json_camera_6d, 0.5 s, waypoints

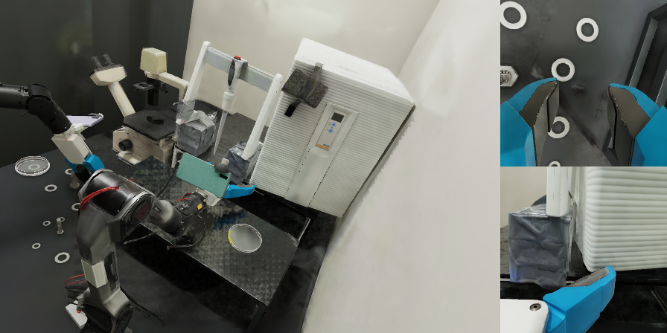R -61 29 972, 41 -36 84, 87 44 -23, 157. L -526 43 961, 3 65 76, 99 10 -13, 47. Camera 782, 27 -79 -54
{"right": {"position": [-0.061, 0.029, 0.972], "rotation": [0.287, -0.822, -0.491, 0.866, 0.442, -0.234], "gripper": 0.157}, "left": {"position": [-0.526, 0.043, 0.961], "rotation": [0.160, -0.757, 0.634, 0.987, 0.101, -0.128], "gripper": 0.047}}

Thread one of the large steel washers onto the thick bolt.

{"right": {"position": [-0.061, 0.029, 0.972], "rotation": [0.287, -0.822, -0.491, 0.866, 0.442, -0.234], "gripper": 0.157}, "left": {"position": [-0.558, 0.098, 0.927], "rotation": [0.081, -0.668, 0.740, 0.980, 0.188, 0.063], "gripper": 0.046}}
